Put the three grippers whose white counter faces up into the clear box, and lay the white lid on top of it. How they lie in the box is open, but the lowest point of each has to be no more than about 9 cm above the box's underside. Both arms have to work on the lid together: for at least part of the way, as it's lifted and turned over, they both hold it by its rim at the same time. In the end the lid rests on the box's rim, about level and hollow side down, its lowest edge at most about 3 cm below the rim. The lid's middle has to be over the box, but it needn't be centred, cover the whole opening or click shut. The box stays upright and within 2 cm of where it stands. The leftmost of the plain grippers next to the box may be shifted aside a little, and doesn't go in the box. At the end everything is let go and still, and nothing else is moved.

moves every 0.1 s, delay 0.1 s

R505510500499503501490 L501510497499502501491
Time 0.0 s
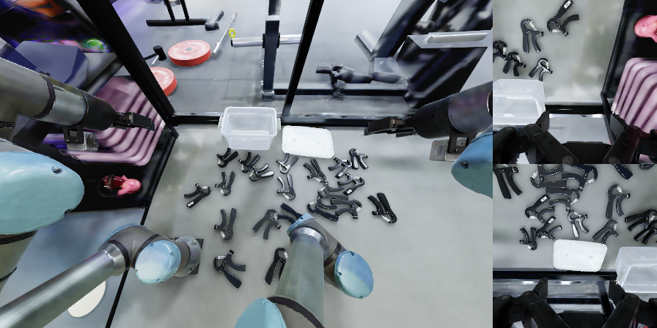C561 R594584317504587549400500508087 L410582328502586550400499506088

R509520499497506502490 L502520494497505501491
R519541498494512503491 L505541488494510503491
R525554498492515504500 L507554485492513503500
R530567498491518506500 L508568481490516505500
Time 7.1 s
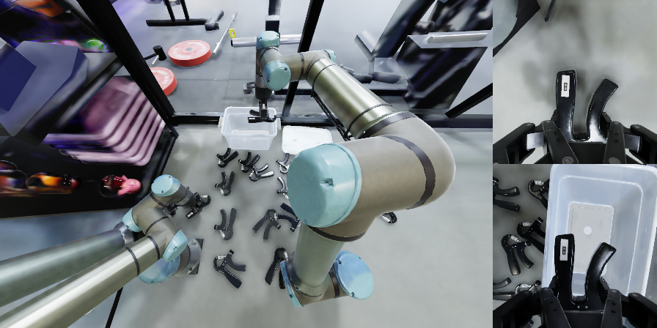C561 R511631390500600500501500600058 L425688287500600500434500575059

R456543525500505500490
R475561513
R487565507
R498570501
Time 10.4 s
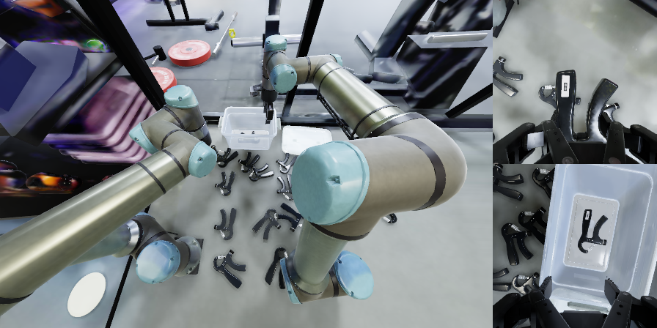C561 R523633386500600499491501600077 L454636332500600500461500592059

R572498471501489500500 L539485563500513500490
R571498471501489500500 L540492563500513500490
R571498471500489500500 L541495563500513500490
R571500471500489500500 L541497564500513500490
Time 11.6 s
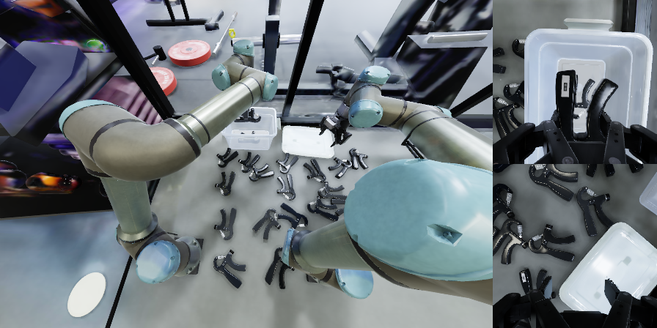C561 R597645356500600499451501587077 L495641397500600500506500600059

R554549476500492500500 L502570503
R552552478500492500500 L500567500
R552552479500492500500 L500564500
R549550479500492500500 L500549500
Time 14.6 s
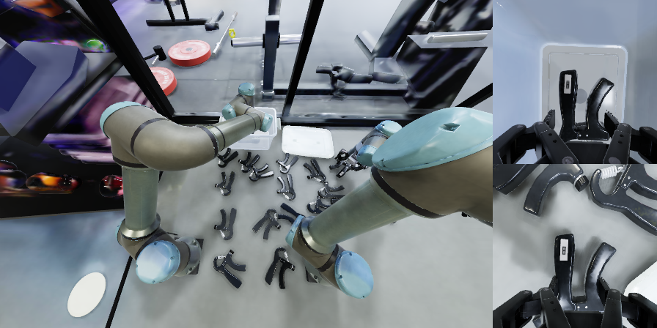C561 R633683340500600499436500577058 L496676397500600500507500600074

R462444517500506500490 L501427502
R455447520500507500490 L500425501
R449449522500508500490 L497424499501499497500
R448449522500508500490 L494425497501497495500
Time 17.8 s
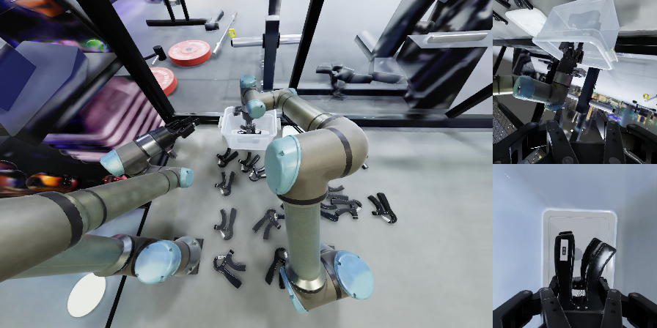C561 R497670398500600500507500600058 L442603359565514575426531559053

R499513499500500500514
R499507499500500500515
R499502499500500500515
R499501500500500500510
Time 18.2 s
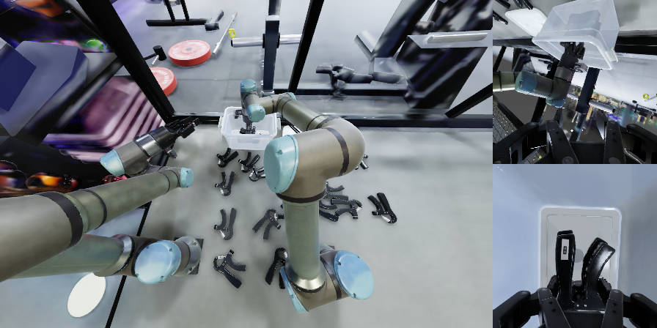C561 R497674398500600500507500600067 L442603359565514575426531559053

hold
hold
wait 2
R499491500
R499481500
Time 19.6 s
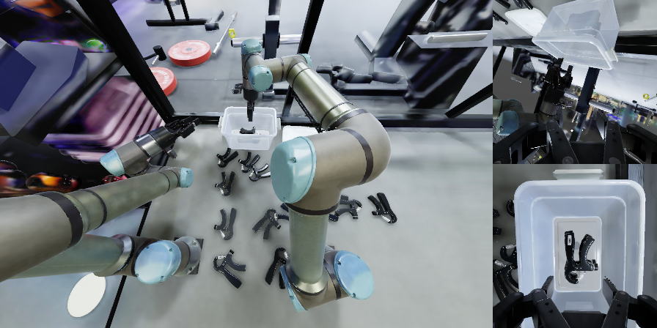C561 R502636398499600499513501599072 L442603359565514575426531559053

R574496494498526503460
R574497495498526503472
R574498494498525503488
R574498494498525503500
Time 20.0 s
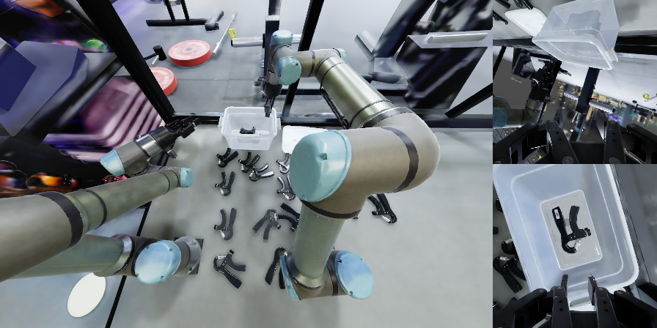C561 R527633396495600497542505591030 L442603359565514575426531559053

R574499493498525503500
R574499494498526503500
R574500494498526503500
R573501494498526503500
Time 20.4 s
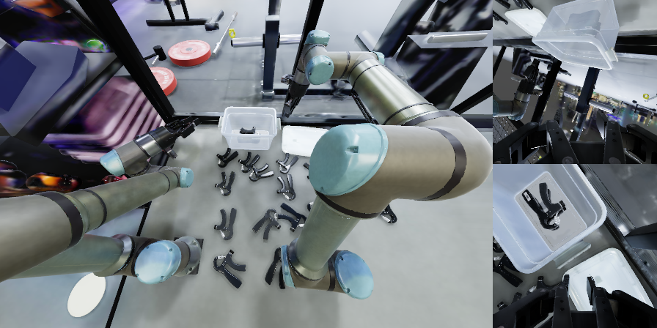C561 R553633394491599496568509573028 L442603359565514575426531559053

R572507494498525503500
R572512494498525503500
R570520494498524503500
R569525494498524502500
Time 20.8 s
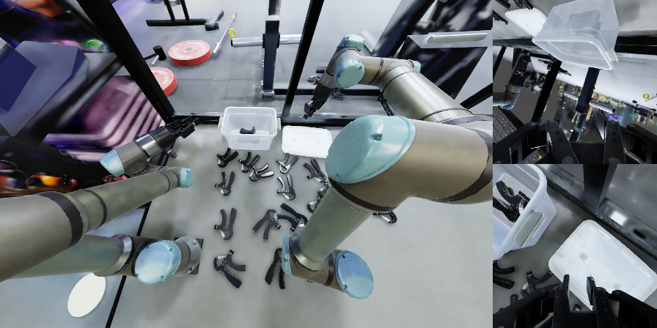C561 R579636392486599497587514547028 L442603359565514575426531559053

R565533494498522502500
R563540494498522502500
R558546494498520503500
R555549495498519503500
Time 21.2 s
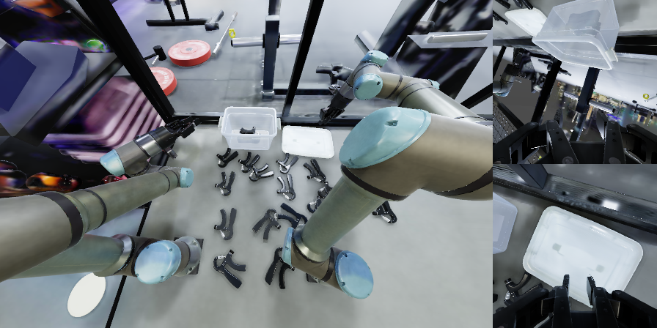C561 R602648390483599500596517521028 L442603359565514575426531559053

R552553495498518502500
R551554495498518502500
R547552495498517502500
R545548496499516502500
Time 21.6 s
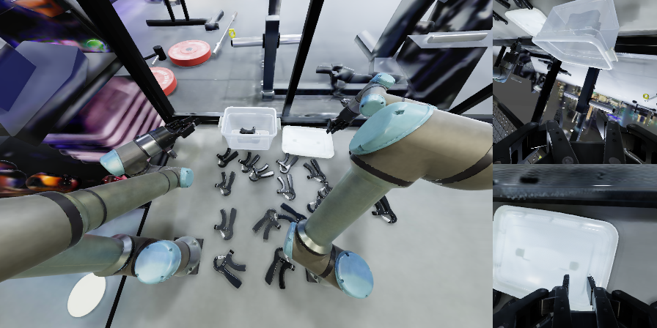C561 R621667388481598502598519498028 L442603359565514575426531559053

R533536496499512501500
R524526497499508501500
R511512498499503501500
R506505499
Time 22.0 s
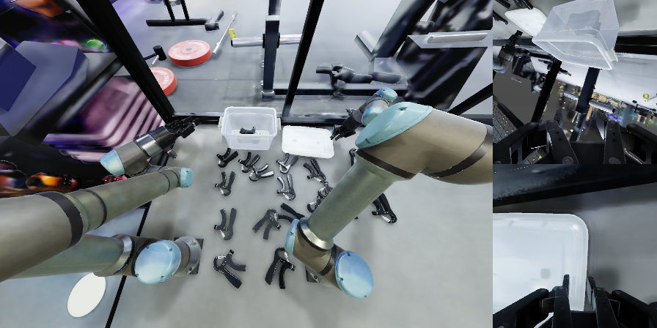C561 R632679387480598503597521485028 L442603359565514575426531559053

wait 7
R500506500
R501511500
R501515500
R500515500
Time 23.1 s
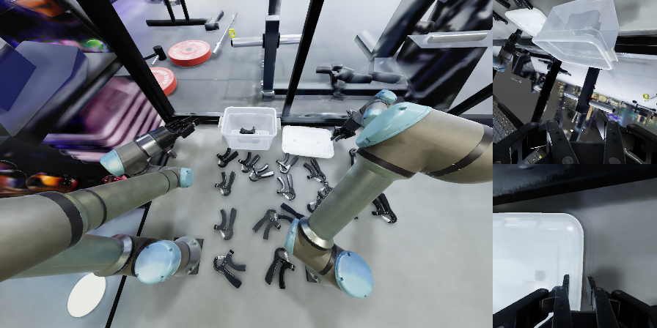C561 R633681387479598503597521484028 L442603359565514575426531559053

R500514500
R500513500
R499508499
R499505499
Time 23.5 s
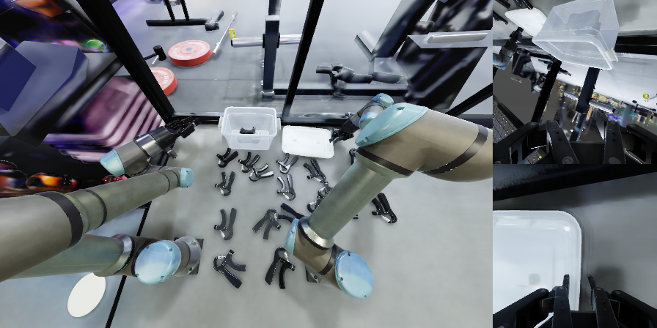C561 R633686387479598503597521484028 L442603359565514575426531559053

R499502499500500500471
R500501500500500500471
R500501500500500500472
R500501500500500500488
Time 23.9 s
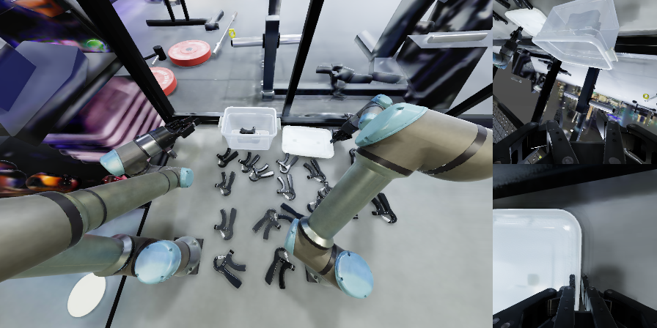C561 R633686387479598503597521484007 L442603359565514575426531559053

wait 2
R500490500500500499500
R499479500500499497497
R499457500499496494497
R497443502499494491497
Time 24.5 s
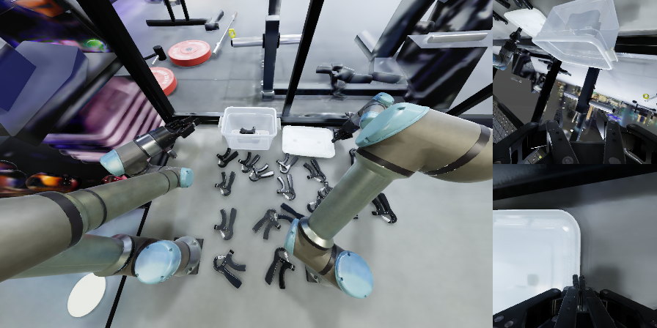C561 R633682387481598502597519485002 L442603359565514575426531559053

R495429502499489487497
R493425502500486484497
R490422502501480482497
R488423502502478481497
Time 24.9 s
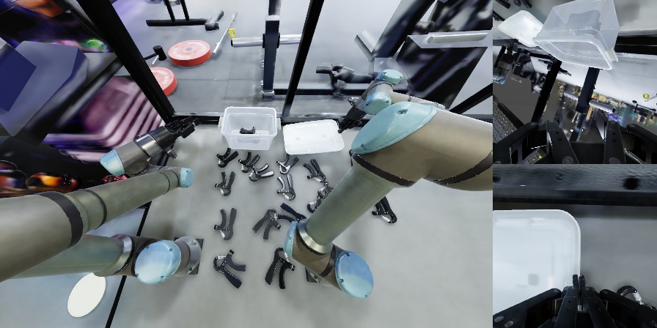C561 R632659387497600500600503499002 L442603359565514575426531559053

R484424502503475480497
R482424502504473479497
R478426502507471480497
R476430502508470480497
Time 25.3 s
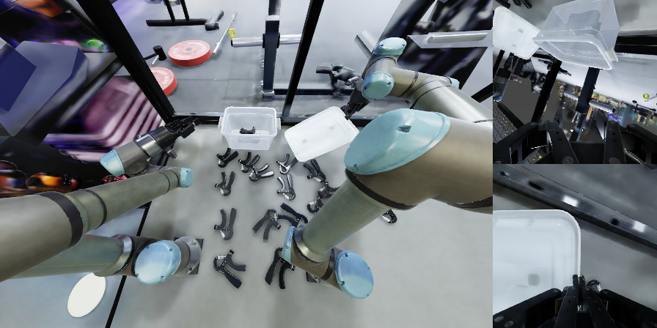C561 R627632388521598507593478529002 L442603359565514575426531559053

R472434502510469482497 L510500501
R470437503511468483497 L521499501
R467441502513468486497 L543497502
R465443503513468487497 L556495503
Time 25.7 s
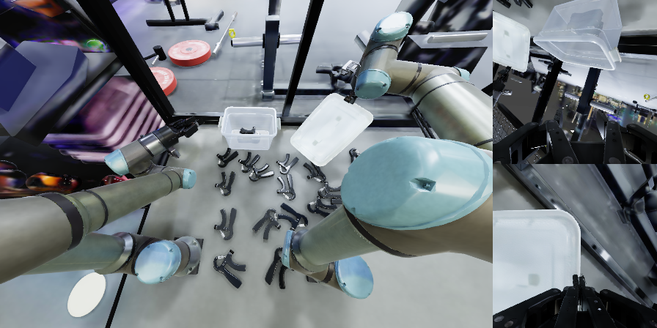C561 R617608389535589530568454557002 L447603359565514575425531559053

R461446503514468489497 L569495504
R458447504514467490497 L571495505
R453451504515466493497 L574495504
R451452504514466494497 L574494505
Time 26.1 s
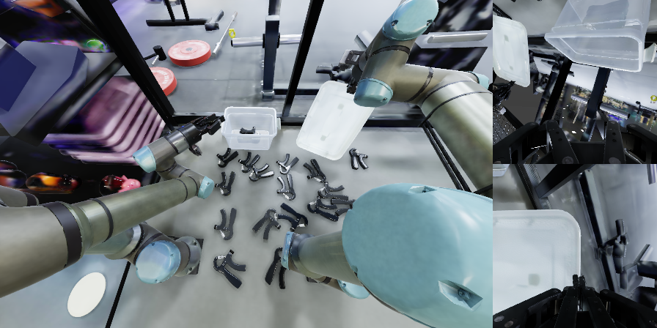C561 R603589390528576558534435568002 L471601361565514575425531559053

R447456504514466497497 L575495505
R444457504514466498497 L574495505
R438461505513465500497 L575495505
R434462505511465500497 L574495505
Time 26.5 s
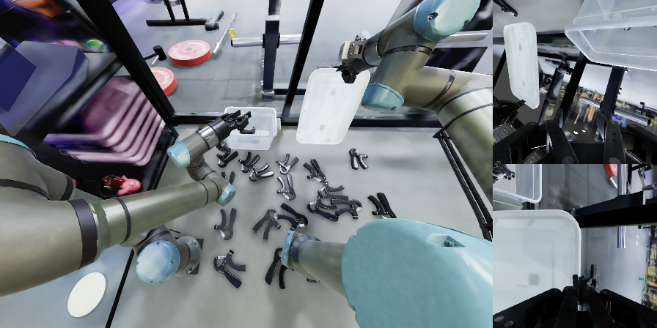C561 R584574392501564577502423564002 L498599362565514575425531559053

R433468506508468501497 L571496505
R435471505507471501497 L566496504
R450482504504478501497 L550497503
R464487503503484501497 L535498502
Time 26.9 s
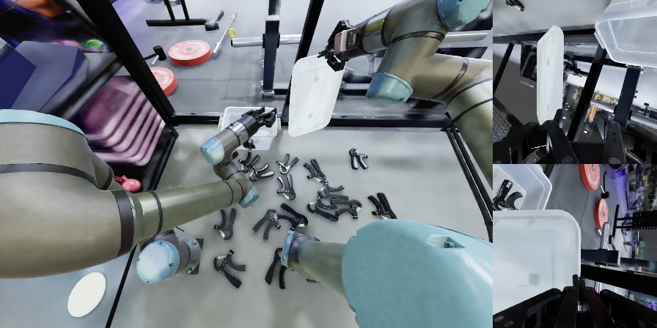C561 R561563395469555578480417552002 L523598364565514575425531559053

R483494502501493501497 L516499501
R491497501 L507500501
hold
hold
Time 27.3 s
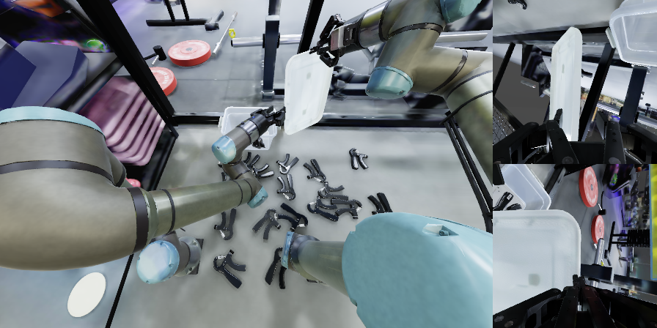C561 R554561395461554575476416548002 L529597364565514575425531559053

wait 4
L505501506
L510502511501499500500
L516504518
L517504520502499501500
L517504520
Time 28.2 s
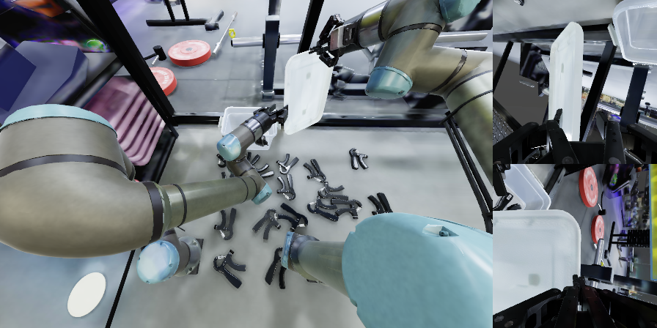C561 R554561395461554575476416548002 L533598369564513576425531559053

L516504518
L513504515
L512503514
L506502508500500501460
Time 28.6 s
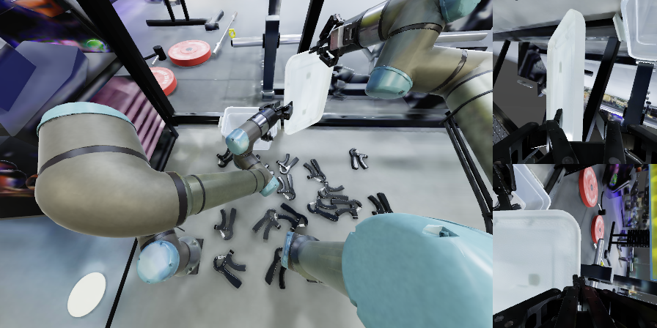C561 R554561395461554575476416548002 L539599375564512576425530559053

L503501504500500501460
L500501500500500500460
L500499500500500500462
L500499500500500500477
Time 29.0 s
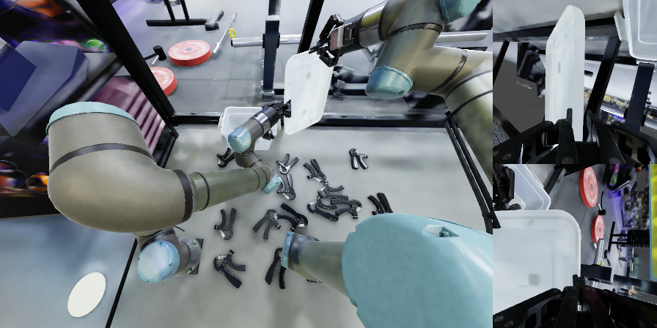C561 R554561395461554575476416548002 L540600377564513576425529559020

L500500500500500500485
L500500500500500500485
L500500500500500500485
L500500500
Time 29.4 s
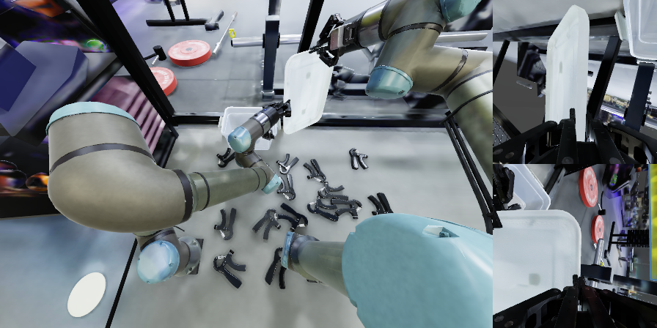C561 R554560395461554575476416548002 L540599377564513576425529559016

R499496495504500502497 L495497500504500502490
R498491489508500504497 L490494501508500504490
R496487482513500507497 L485490501513500507490
R496486480515501508497 L483488502515500508490
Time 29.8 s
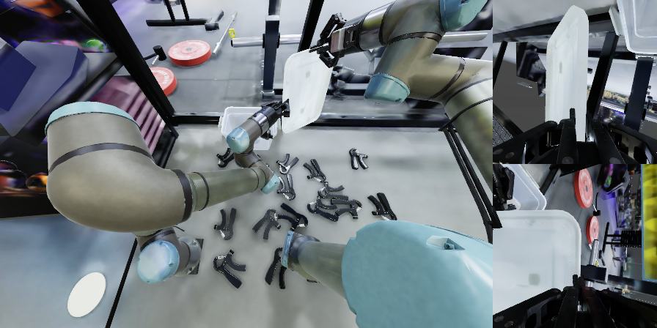C561 R553558393460547578478412542002 L538598377564510576424523561016

R495486479517501509497 L481487502517500509490
R495486479517501509497 L481487502517500509490
R495489479516500509497 L481488501517500509490
R495490478516500509497 L481489501516500509490
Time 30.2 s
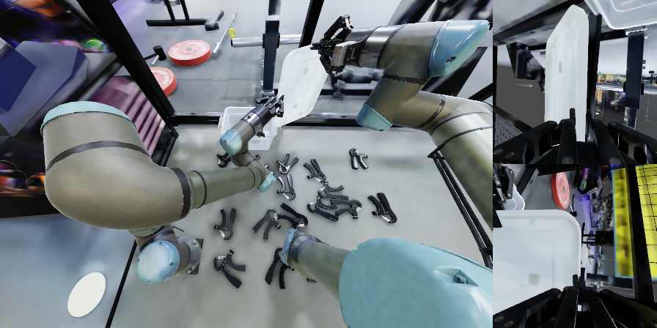C561 R551553386456525586489403523002 L531593378563501578422502563016

R495492478516500509497 L481489501516500509490
R495494479516501509497 L481489502516500509490
R495496480516501509497 L481489503517500509490
R495498480516501509497 L481490503517500509490
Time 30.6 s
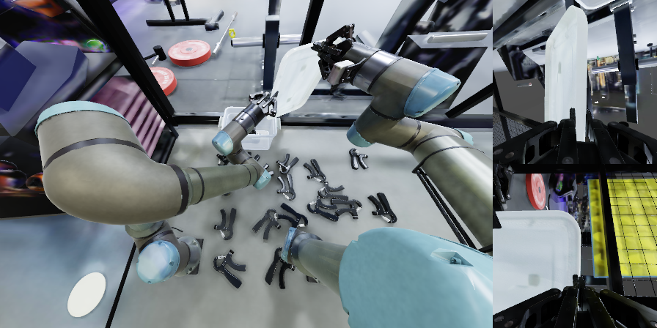C561 R548550377454502589500400502002 L524588378564491577424480561016

R496499480516501509535 L481490502516500509490
R496500481516501509535 L481490502516500509490
R499505479510501506535 L481491502516499511490
R500512476504500503523 L482490500516498512490
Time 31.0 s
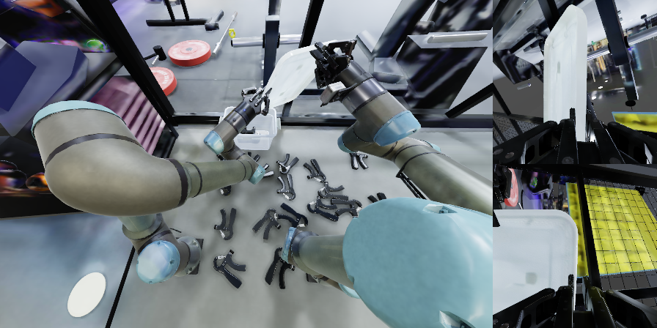C561 R546549370456479587510402482021 L518584379565483574427460555016

R508510477500500500510 L484495497513493518490
R512504479 L485500493511488522490
R519500475 L488507490508483526490
R522501468 L489508489506482526490
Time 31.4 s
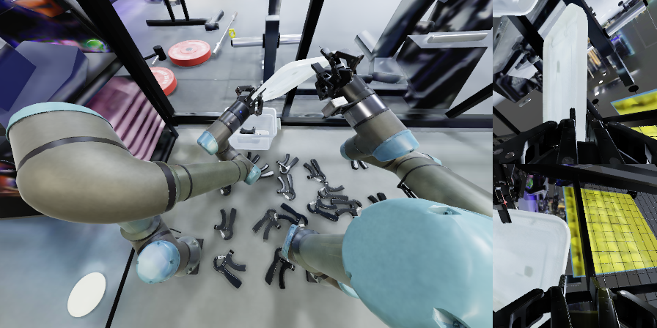C561 R548551362456477587511403479038 L512583378562486578435435540016

R521501471 L489512491505481526490
R516501478 L488514494506481526490
R508501490 L487520498506481525490
R504501495 L485522501506482525490
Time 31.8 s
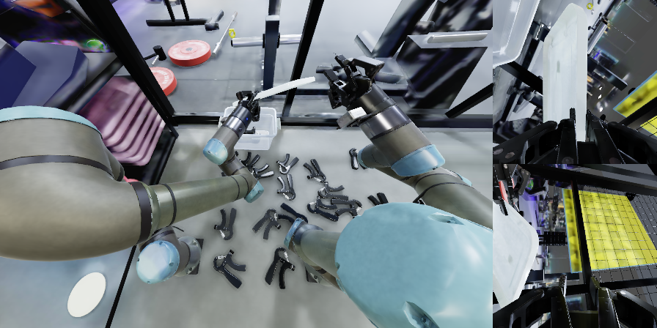C561 R555551352456477587511403479038 L507588375544497590453414521016

L484528506505482525490
L483533509505482525490
L482535512505483524490
L482535514505484523490
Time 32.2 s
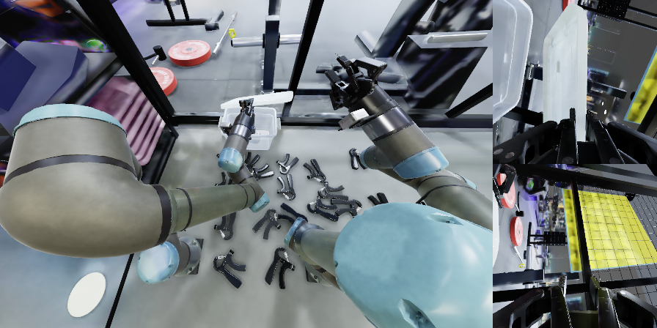C561 R555551352456477587511403479038 L501598377522501597479402506016

L486528512503488517490
L491521509502491512490
L496509504501496505490
L499504502501498503490
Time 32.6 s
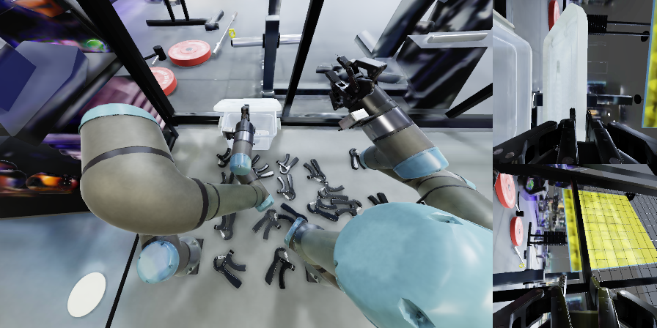C561 R555551352456477587511403480038 L496607381508501600499400501016

hold
hold
hold
hold
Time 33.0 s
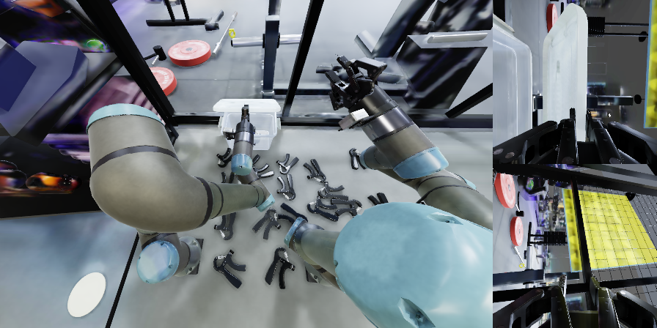C561 R555551352456477587511403480038 L496608382507500600501400500016

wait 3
L502508500
L503515500500501499490
L504523499
L503525499
L501526496
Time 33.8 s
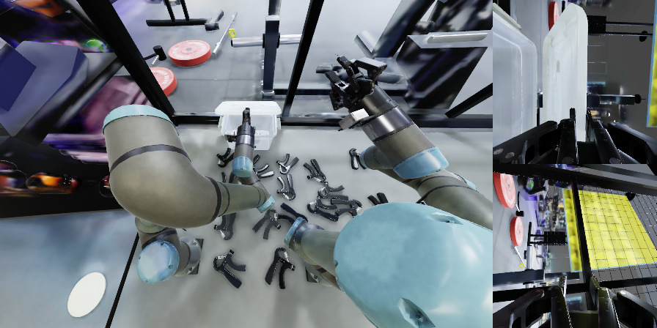C561 R555551352456477587511403480038 L497613381507500600500400500016

L500524493
L499523490
L499523490
L499522491
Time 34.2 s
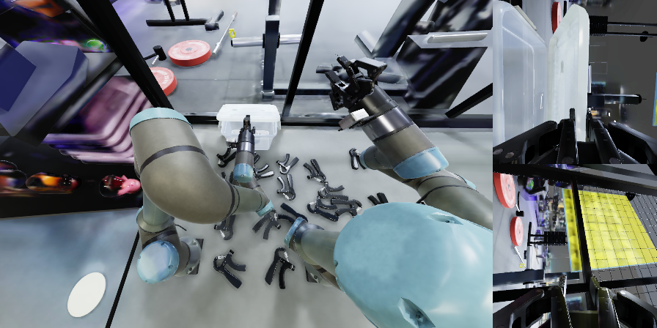C561 R555551352456477587511403480038 L497622379507500600499400500016

L499521493
L500520495
L500520495
L500519495
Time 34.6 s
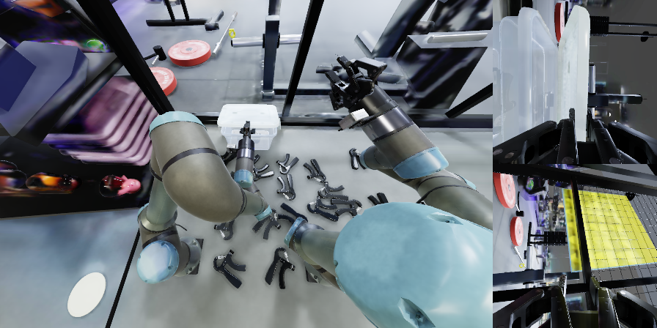C561 R555551352457477587511403480038 L497629377507500600499400500017

L499518495
L500511498
L500505499
hold
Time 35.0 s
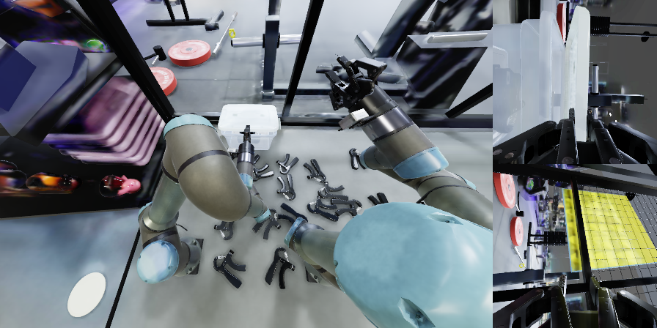C561 R555551352456477587511403480038 L497634375507500600499400500018

hold
hold
L500500499500501500514
L500500499500501500507
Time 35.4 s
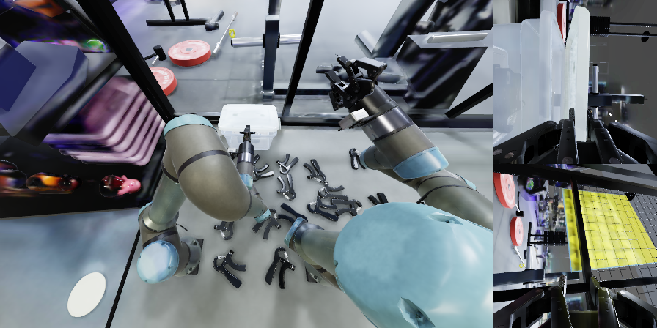C561 R555551352456477587511403480038 L497634375507500600499400500018

L500500495500501500511
L499499492500500500507
L498499487500500500506
L498499485500500500506
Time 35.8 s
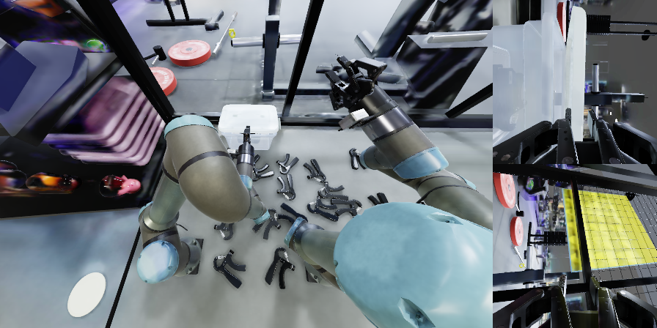C561 R555551352457477587511403480038 L497635373508500600500400500028

L499499482500500500508
L499499480
L499498475500500499507
L498498472500500499505
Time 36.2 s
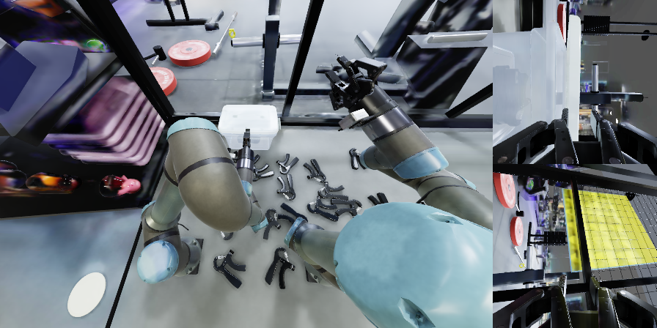C561 R555551352456477587511403480038 L496635367508500600500400500036

L498494475500500499534
L498490481500500500531
L498482479500500500530
L498477474500500500522
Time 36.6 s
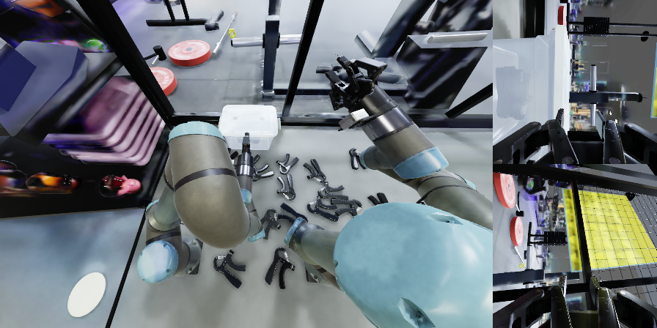C561 R555551352456477587511403480038 L496632358508500600500400500055

L498479476500500500510
L499484483
L500493492
L500496496
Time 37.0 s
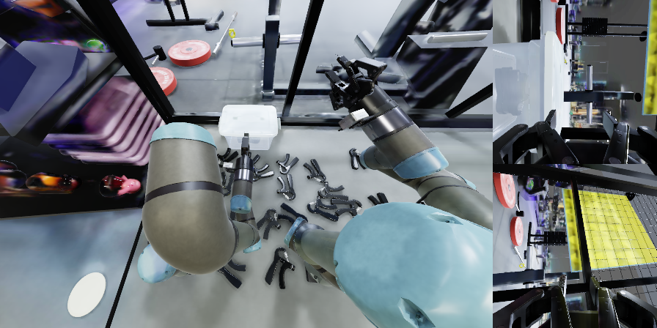C561 R555551352456477587511403480038 L495626351508500600500400500071

hold
hold
hold
hold
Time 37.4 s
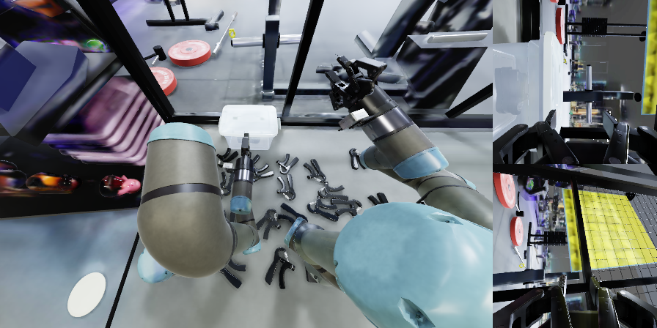C561 R555551352456477587511403480038 L495625350508500600500400500071

hold
hold
hold
hold
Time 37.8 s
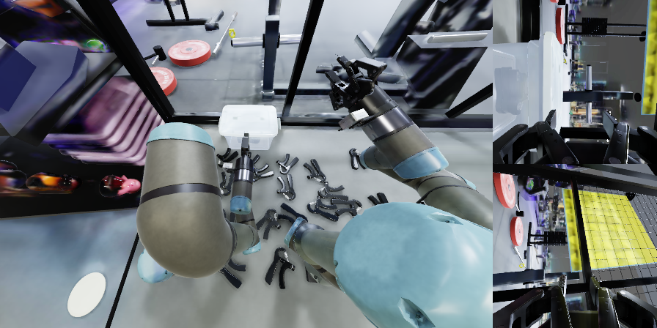C561 R555551352456477587511403480038 L495625350508500600500400500071

hold
hold
hold
hold
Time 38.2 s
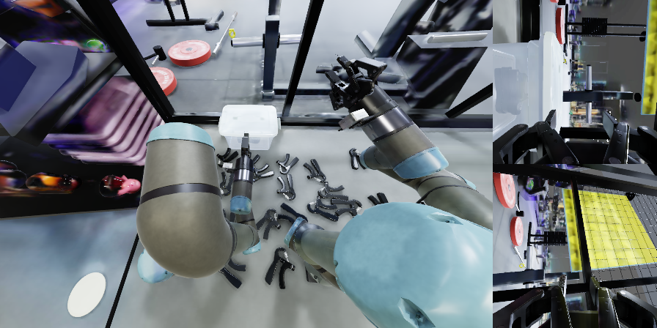C561 R555551352456477587511403480038 L495625350508500600500400500071

done
